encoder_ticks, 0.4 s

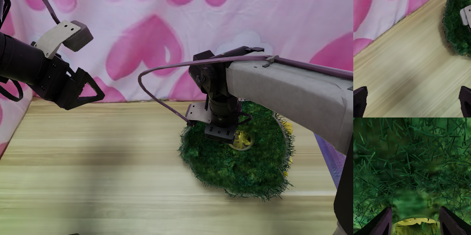R joints 30 110 82 -63 10 -45, 320 -81 99, 7 -16 -98, 96 -26 11, 46. L joints 12 83 89 -78 26 42, 305 222 288, 37 -36 -85, -57 -82 10, 90. Camera 55 5 578, 54 8 -84, 9 -100 -4
2389,3303,2985,1330,2165,1540,46,2189,2991,3062,1163,2342,2521,90

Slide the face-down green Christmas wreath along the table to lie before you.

2474,3443,3159,1260,2135,1645,46,2183,3013,3052,1171,2413,2603,90
